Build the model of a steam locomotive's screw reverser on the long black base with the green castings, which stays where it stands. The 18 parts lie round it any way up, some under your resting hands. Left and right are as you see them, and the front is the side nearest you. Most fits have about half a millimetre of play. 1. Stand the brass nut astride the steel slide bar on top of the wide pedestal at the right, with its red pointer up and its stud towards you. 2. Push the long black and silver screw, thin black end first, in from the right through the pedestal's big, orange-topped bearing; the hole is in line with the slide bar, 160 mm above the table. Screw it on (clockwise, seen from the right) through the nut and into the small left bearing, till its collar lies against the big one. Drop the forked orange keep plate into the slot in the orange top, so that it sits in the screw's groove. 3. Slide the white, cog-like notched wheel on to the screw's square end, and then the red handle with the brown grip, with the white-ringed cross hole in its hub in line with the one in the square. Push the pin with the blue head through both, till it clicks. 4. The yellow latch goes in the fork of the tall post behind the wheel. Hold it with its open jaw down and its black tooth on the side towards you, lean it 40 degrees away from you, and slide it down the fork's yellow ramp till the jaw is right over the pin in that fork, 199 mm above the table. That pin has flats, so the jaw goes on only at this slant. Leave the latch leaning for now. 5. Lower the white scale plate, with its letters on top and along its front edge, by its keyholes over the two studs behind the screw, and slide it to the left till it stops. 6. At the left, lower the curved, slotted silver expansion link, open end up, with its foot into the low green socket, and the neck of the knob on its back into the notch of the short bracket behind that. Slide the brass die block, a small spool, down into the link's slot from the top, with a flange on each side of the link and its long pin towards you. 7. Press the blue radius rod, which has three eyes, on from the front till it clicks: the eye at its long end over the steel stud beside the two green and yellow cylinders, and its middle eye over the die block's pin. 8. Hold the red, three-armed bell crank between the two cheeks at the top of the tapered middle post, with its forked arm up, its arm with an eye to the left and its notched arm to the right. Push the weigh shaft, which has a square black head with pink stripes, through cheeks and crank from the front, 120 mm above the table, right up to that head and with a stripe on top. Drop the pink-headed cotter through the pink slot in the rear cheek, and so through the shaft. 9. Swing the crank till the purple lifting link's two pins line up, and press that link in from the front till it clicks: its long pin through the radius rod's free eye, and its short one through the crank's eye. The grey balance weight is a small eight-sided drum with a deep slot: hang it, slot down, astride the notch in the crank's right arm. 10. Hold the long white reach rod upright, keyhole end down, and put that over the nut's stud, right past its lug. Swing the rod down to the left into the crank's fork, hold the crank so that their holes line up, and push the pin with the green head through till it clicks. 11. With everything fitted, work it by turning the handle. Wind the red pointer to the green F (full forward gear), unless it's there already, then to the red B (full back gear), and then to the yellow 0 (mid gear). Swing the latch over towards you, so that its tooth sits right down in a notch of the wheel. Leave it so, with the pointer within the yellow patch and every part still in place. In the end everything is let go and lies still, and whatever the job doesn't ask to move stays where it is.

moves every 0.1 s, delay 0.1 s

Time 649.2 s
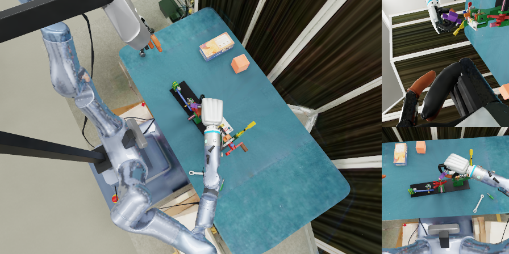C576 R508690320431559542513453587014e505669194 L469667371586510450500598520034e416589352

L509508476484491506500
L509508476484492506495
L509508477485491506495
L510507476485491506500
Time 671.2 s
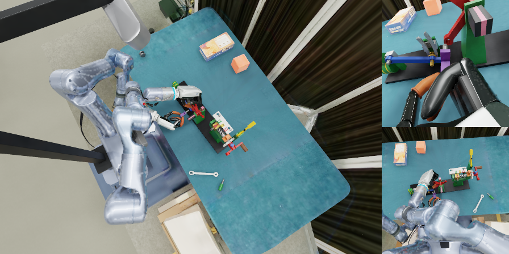C576 R502724334504600494581501559027e458640291 L486751328564548560555526421014e426683368

R500501500501500500476
R500500500501500500478
R500500499500500500487
R500500500500500500487
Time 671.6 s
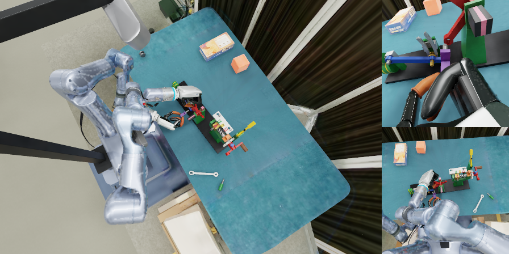C576 R502724334504600494581500559018e458640291 L486751328564548560555526421014e426683368

R500500500500500500487
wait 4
R501499499501500501490
R501498498503500502490
R501498498504500503490
R502498498504500503490
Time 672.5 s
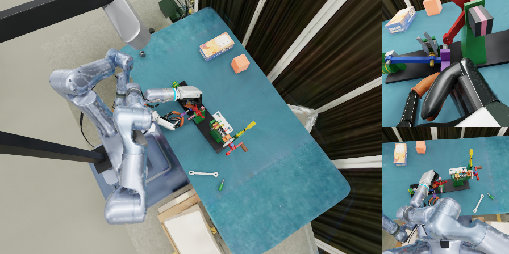C576 R503724333502600498581500559018e460637290 L486751328564548560555526421014e426683368

R502497498504500503490
R502497498503499503490
R501498499
hold
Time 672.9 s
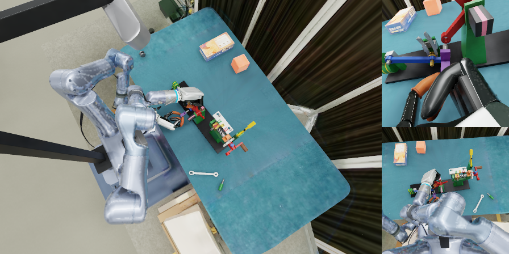C576 R503723333497600503581501559018e463633289 L486751328564548560555526421014e426683368

hold
hold
L502500501499500502491
L504500502498500504491
L504500502
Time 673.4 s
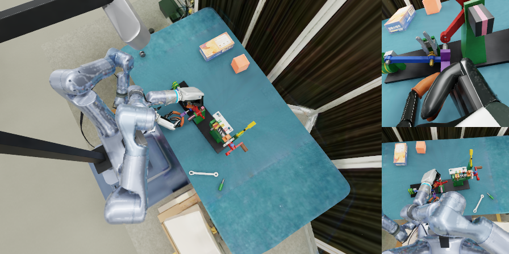C576 R503723332497600503581501559018e463633289 L486751328563550559554527420014e427682369

L503500502
L502500502
L502500502
L502500502
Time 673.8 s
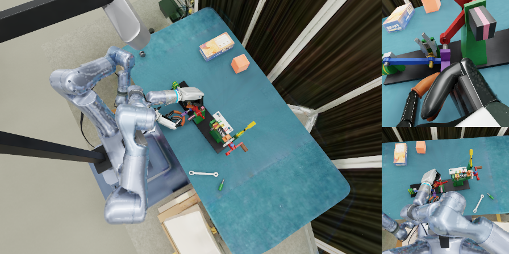C576 R503723332497600503581501559018e463633289 L488751329562551559554527420014e428680370

L503500502
L503500502
L503500503
L503500503
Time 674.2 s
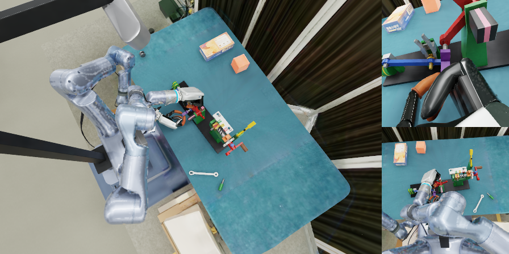C576 R503723332497600503581501559018e463633289 L488751329562551559554527420014e429680370

L504500503
L503500502
L502500502
L502500502
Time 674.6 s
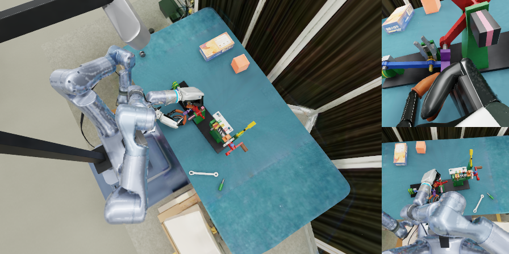C576 R503723332497600503581501559018e463633289 L490751330562551559554527420014e429679370

L503500503
L504500503
L505501504
L503501503
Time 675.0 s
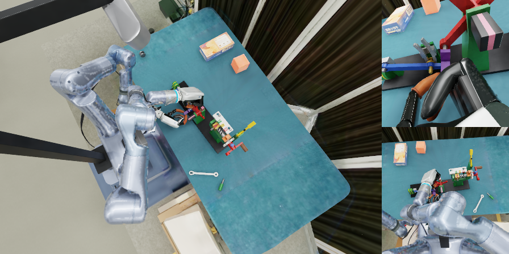C576 R503723332497600503581501559018e463633289 L491751331562551559554527420014e430679370

L500500500
L500500500
hold
hold
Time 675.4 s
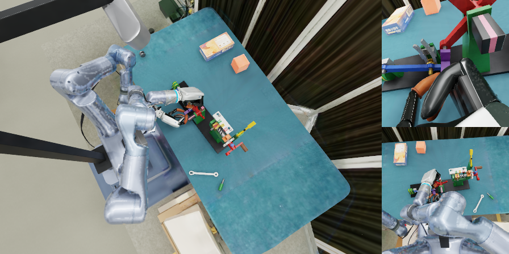C576 R503723332497600503581501559018e463633289 L491751331562551559554527420014e430678370

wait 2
R500500500500500500515
R500500500500500500515
R500500500500500500511
R499502500
R498502500
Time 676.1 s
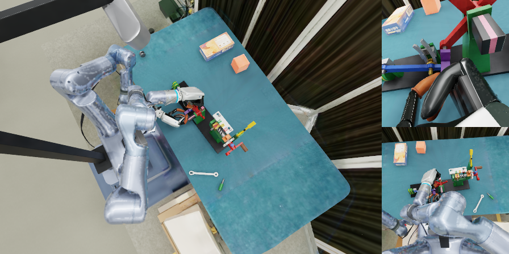C576 R504723332498600503581500559022e463632289 L491751332562551559554527420014e430678370

R499502500
R499502500
R499502500
R499502500
R499502500
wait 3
L502500502
L505501503
L506501504
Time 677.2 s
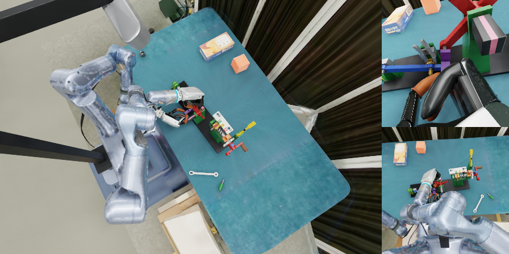C576 R503723333497600503581500559022e463632289 L492751332562551559554527420014e430678370

L505501503
L500500500
L500500500
hold
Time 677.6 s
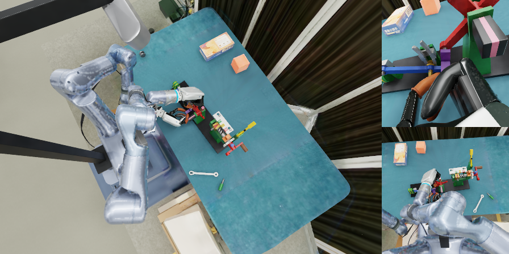C576 R503723333497600503581500559022e463632289 L493751332562551559554527420014e431678370

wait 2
L501500501
L501500502
L501500503
L502500503
L503500503
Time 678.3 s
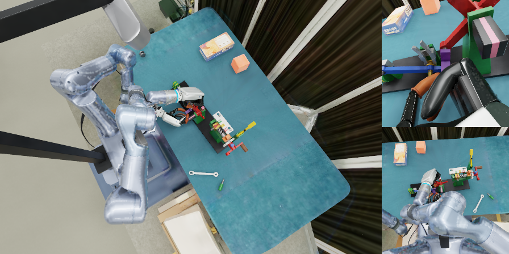C576 R503723333497600503581500559022e463632289 L493751332562552559554527420014e431678370

L500500500
hold
hold
hold
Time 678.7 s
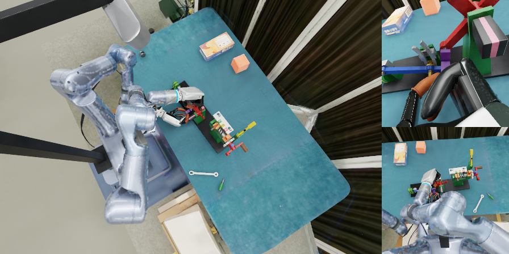C576 R503723333497600503581500559022e463632289 L493751333562551559553527420014e431678370

hold
hold
L501500500
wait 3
L501499501
L502499501
L501499502
L501499502
L500500502
hold
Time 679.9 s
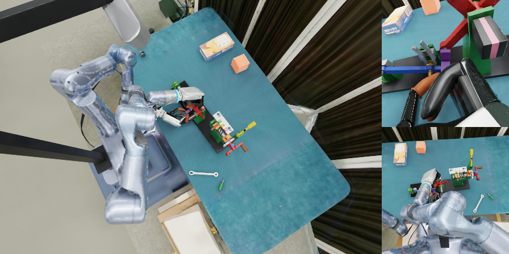C576 R503723333497600503581501559023e463632289 L493751332562552559554527420014e431678370

hold
L500501501
L501501501
hold
L501501500
hold
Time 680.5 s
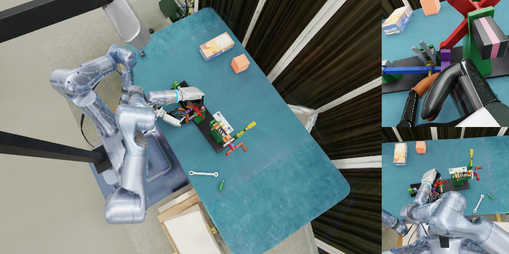C576 R503723333497600503581501559023e463632289 L493751333562551559554527420014e431678370

L501500499
hold
L500499499
hold
L500499500
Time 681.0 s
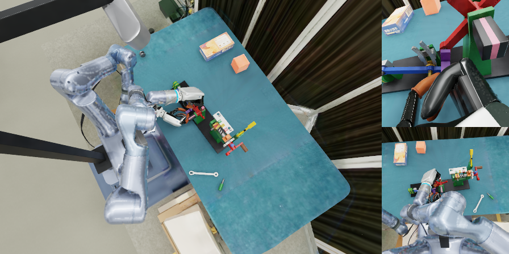C576 R503723333497600503581501559023e463632289 L493751333562551559554527420014e431678370

L500498501
L500499501
L501500501
hold
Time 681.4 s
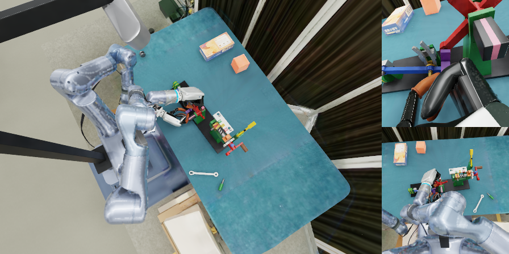C576 R503723332497600503581500559023e463632289 L493751333562552559554527420014e431678370

hold
hold
hold
hold
hold
L500500500
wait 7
L500500500500500500514
hold
L500500500500500500496
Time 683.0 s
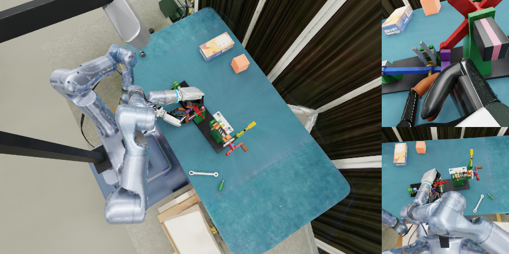C576 R503723332497600503581500559023e463632289 L494751333562551559554527420016e431678370

L499501499500500500491
hold
hold
hold
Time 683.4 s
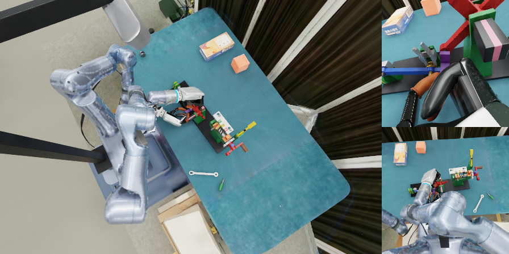C576 R503723332497600503581501559023e463632289 L494751333562551559554527420015e431678370

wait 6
L502500500
L503500501
L504500502
L503500503
L502500503
L501499502
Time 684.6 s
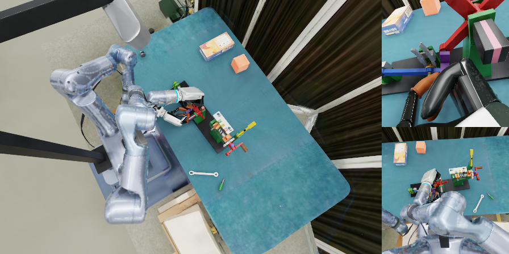C576 R503723332497600503581501559023e463633289 L494751333562551559554527420015e431677370

L501499502
L502499502
L502499502
L502499502
L503499502
L503499502
L502500501
L503500502
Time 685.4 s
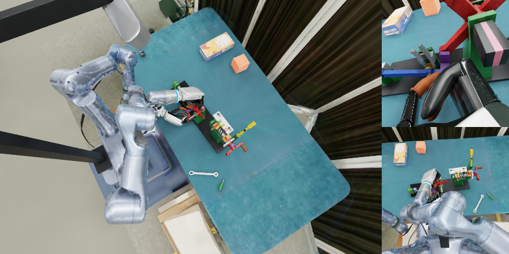C576 R503723332497600503581501559023e463633289 L495751334562551559554527420015e431677370

L503500502
L502500502
L501500503
L500500503
L500500502
L500499502
L500499503
L501499503
L502499503
L502499503
L502499503
L502499503
L502499503
L500500500
hold
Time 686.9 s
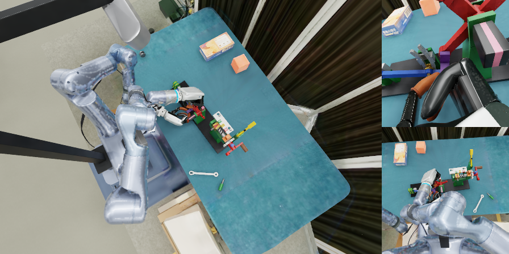C576 R503723332497600503581501559023e463633289 L495751333563551559554527420015e432677370

hold
hold
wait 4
L500500501500500500512
L500500501500500500512
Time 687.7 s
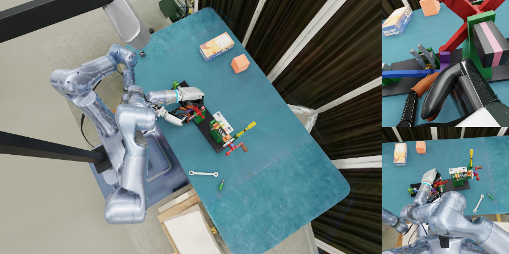C576 R503723332497600503581501559023e463633289 L495751333562551559554527420015e431677370

hold
hold
hold
hold
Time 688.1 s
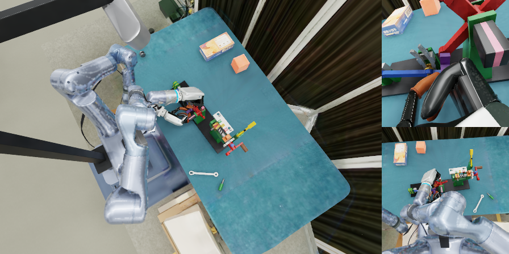C576 R503723332497600503581501559023e463632289 L495751334562551559554527420017e431677370

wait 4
R500488499 L490499494
R501476499500500501500 L479498488
R504476493498501507500 L473500500495498501500
R506484486496500512500 L474501516492494501500
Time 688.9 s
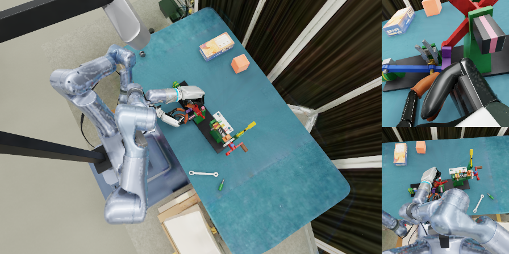C576 R504718331495600501580503559023e466627287 L490751332562552559554526420017e429678370

R506491487497501511500 L481500521496494500500
R506494485497500513500 L483500522492492501507
R507496480496499518500 L482499528488489501507
R511494476498500520500e550483464 L481499531488487500508e472499511
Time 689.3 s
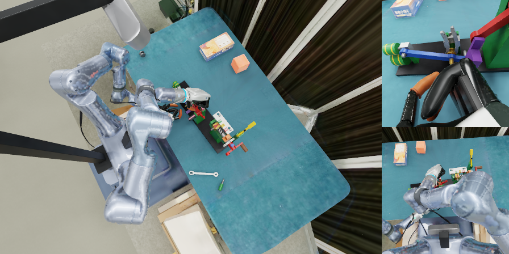C576 R506714324477597494577522560023e478617279 L481751341555560558563517424020e421679374

R510494476499501520500e549488460 L481500531487487501507e471498510
R511495475500500520500 L481499531487487501509
R511495475503500520500 L481498532488487500507
R511494473505501519500 L481499530488487500508
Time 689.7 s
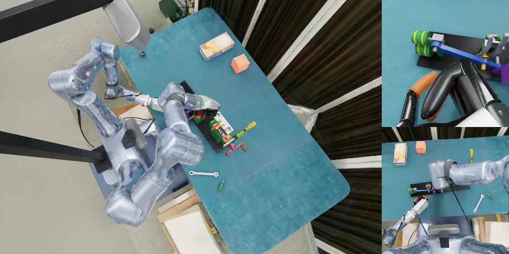C576 R511712314451586491566544560023e497612262 L473751353543573554576503435028e411678378

R512494473506501519500 L481499531488487501507
R512494472508501519500 L481499531487487501509
R512493471510502518500 L481499531487486501507
R513493470512503516500 L481500531488486501505
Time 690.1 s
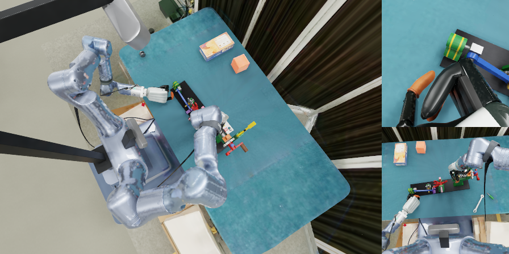C576 R516710301430571496551555566023e509612239 L466751365532583545587493451036e404675380

R513493470514504516500 L481499532488487501500
R508496482509504509500 L488499520494492501500e487491504
R509495483510505507500 L489499520494492501500e487490504
R510493476515502508500e497521447 L485500522488490501500
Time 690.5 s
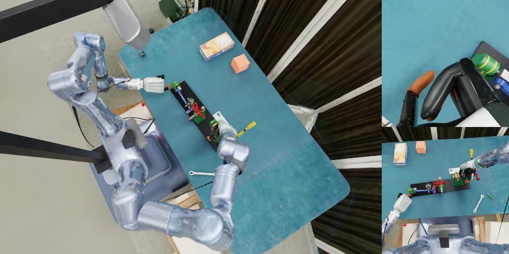C576 R520708291419558507544552573023e512617218 L459751376524590536594488467037e398670382

R511497478509506507500 L488499520494492501500
R509495480510506505500 L488500520494492501500
R511492475516504504500 L485500524488489501500
R510497477510506504500 L488499521494492501500
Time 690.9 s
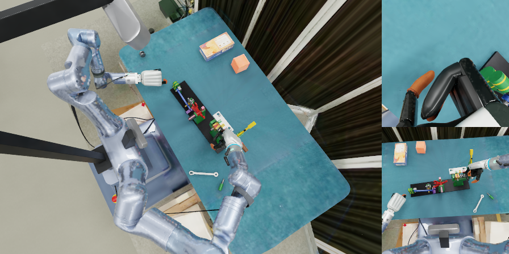C576 R524706281415549519542542581023e509624200 L454751384519595525597485482037e395666384

R508496479511507503500 L488499521494492501500
R510493474516507500500 L484501524488489501500
R509497478510508501500 L488499522494492501500
R508495481510507499500 L488499521494492501500
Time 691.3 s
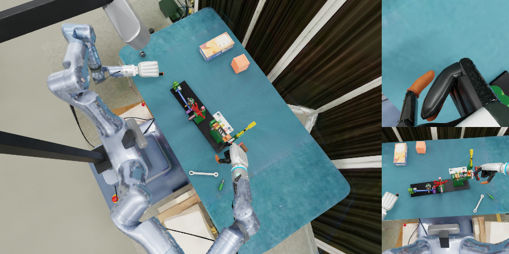C576 R528705270416543534549529583023e501632184 L449751393515598514599485497037e393661385

R511493475515508496500 L484501525488489501500
R508498479510508499500 L487500521494492502500
R507496480509508497500 L488499521494492502500e492488501
R511493475512509492500 L484500524488489501500e491485501
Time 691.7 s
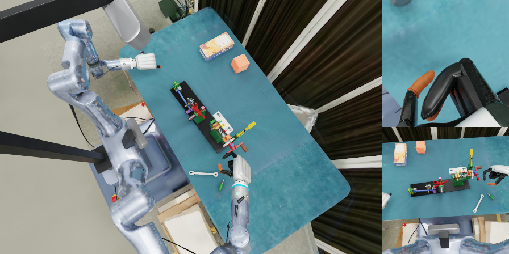C576 R531703262422541548557513581024e490641174 L444751401513599503599487511037e391656386

R513495468512513491500 L479499534489487502500
R511494470511513490500 L480500533488487502500
R512493471509514489500 L481500533488487501500
R512493471508514488500 L481499533489488502500
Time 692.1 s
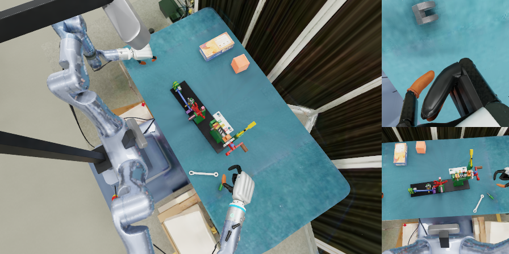C576 R536701250438543565570492571024e473652166 L436751412513598485594492532037e389650387

R511494472506513487500e456532499 L480500532488488503500
R511494473505514487500 L480499533488488502500
R507497483503508492500 L487500520494494502500
R506498486502507494500 L487502519498497502500
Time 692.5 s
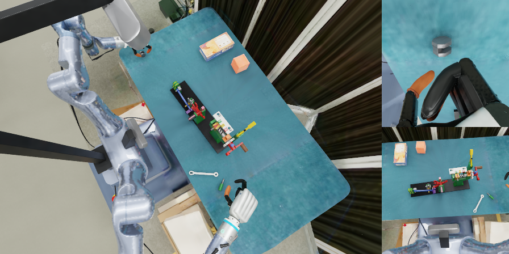C576 R540699239459547578578473557024e455663166 L429751425515594470587501549037e390647387

R507497483500509491500 L485504523495495501500
R507497482500509491500 L482505526496495502500
R508496481500510490500 L491514511
R508496480500511489500 L497520499
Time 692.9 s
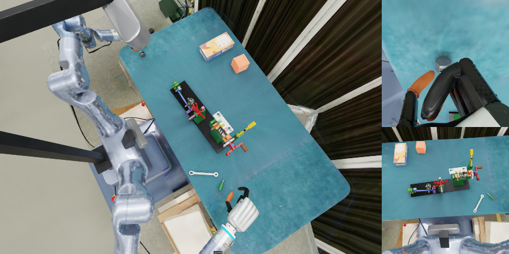C576 R543698233474551582580463548024e447669168 L423752434516593467584505554037e390649387

R506497484500509492500 L500518494e494516497
R505498487499507494500 L500508498
R505498488498506493500 L500503499
R505498489499506494500
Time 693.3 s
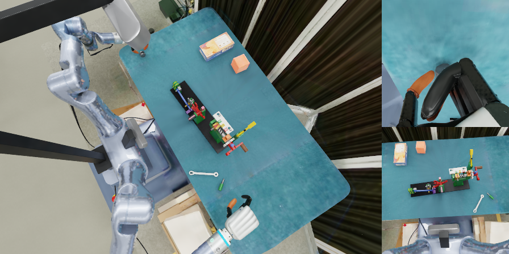C576 R545696226490554583580454539024e440676173 L423756433515593466584506554037e388654386

R504498491499505496500 L501502499
R503499493499504496500 L500501499
R502499493499503496500
R502499493499503497500
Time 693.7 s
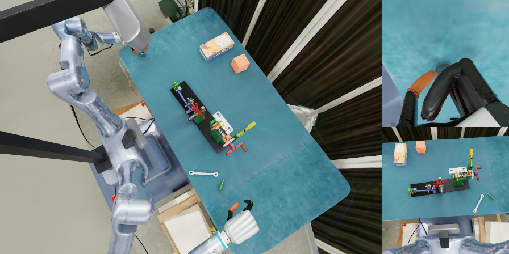C576 R547696223499556583579449535024e437679176 L423757434515593466584506554037e388654386

R503499493499504497500
R502499494499503497500
R501499497
hold
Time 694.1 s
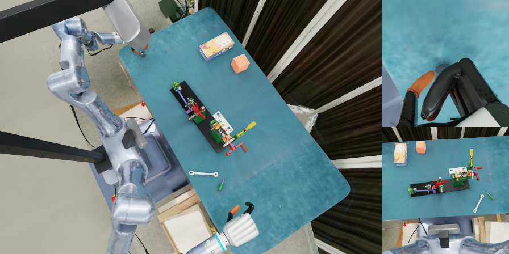C576 R548695221505557582578446532024e435682178 L423757433515593466584506554037e388654386

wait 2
L501502499500502500500
L501503499499504500500
L501503500499505500500
L501503500500505500500
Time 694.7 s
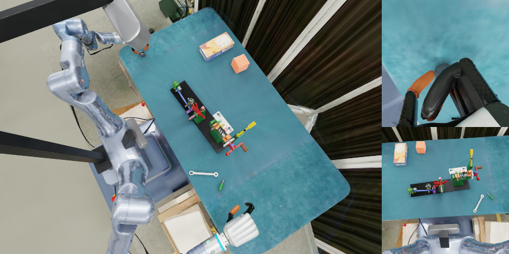C576 R548695221505557582578446532024e435682178 L423757433515592465586506551037e388656386

L501503499500505500500
L501503499500505500500
L500503499
L500504498
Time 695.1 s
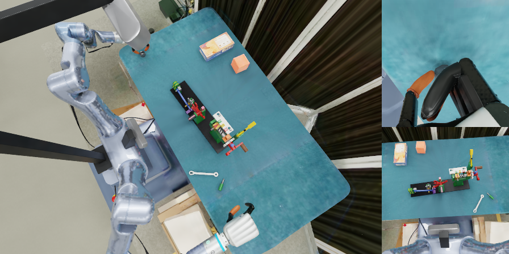C576 R548695221505557582578446532024e435682179 L424758433513592464589506545037e388660385

L500505498
L501505499
L500503500
L500500500
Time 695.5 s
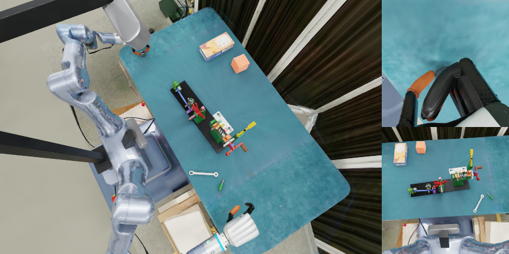C576 R548695221505557582578446532024e435682179 L424760432512592464589506545037e388661384

hold
hold
L500499502
hold
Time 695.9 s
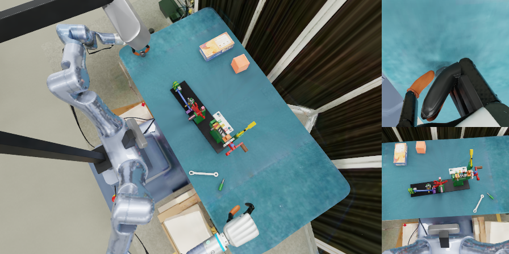C576 R548695221505557582578446532024e435682179 L424760432512592463589506545037e388661384

hold
hold
hold
L501500500500500500491
L501501499500500500491
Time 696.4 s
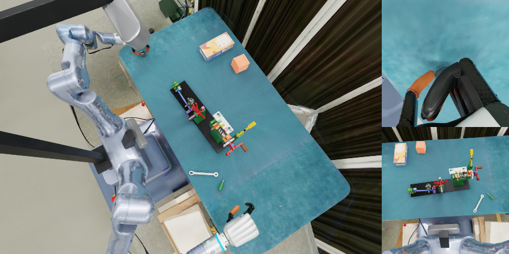C576 R548695221505557582578446532024e435682179 L424760432512592464589506545037e388661384

L501501499500500500466
L500501500500500500469
L500500500500500500473
L501500500500500500473
